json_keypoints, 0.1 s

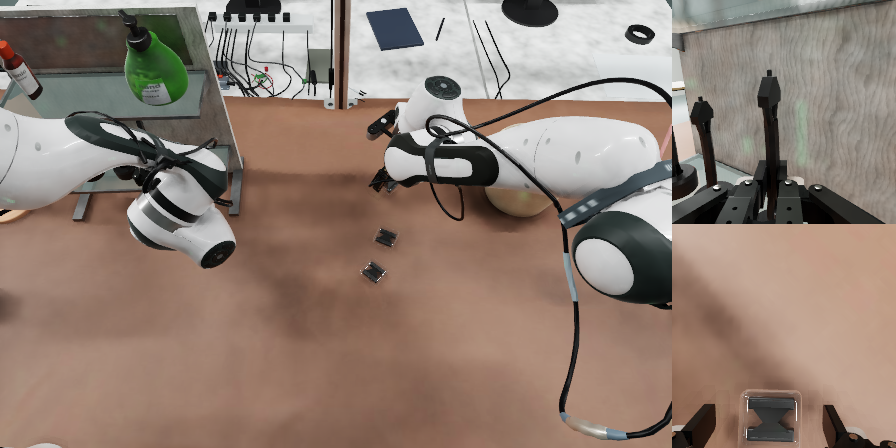R 691 -123 18, 15 19 -97, 74 -68 -2, 88. L 636 412 186, 81 57 -12, 57 -82 -1, 12. Camera 14 2 887, 53 0 -85, 2 -100 1
{"right": {"points": [673.3, -145.7, 134.5, 651.0, -87.0, 18.9, 730.6, -159.8, 16.9]}, "left": {"points": [538.7, 343.4, 199.6, 645.4, 398.8, 185.5, 626.8, 425.2, 185.6]}}

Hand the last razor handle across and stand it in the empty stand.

{"right": {"points": [675.9, -141.3, 129.1, 656.3, -83.8, 12.5, 735.2, -156.9, 12.8]}, "left": {"points": [535.9, 344.2, 198.7, 639.0, 405.1, 185.7, 627.3, 421.5, 185.6]}}
